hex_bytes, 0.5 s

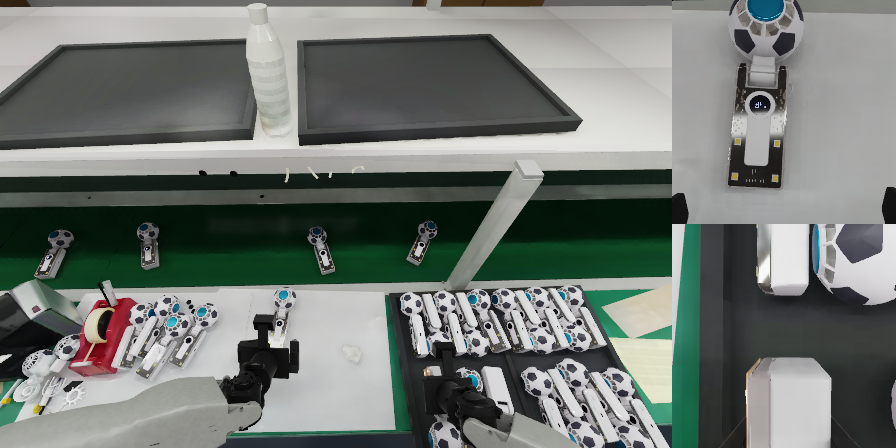R 229 785 155, -3 89 45, 100 1 5, 28. L -146 753 236, 7 73 68, 100 -5 -5, 90. Base. Camera 862, 0 78 63, 100 0 0

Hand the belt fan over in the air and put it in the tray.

77E81B8DD7E17AD800FFF79C77081481282B87401B800800800
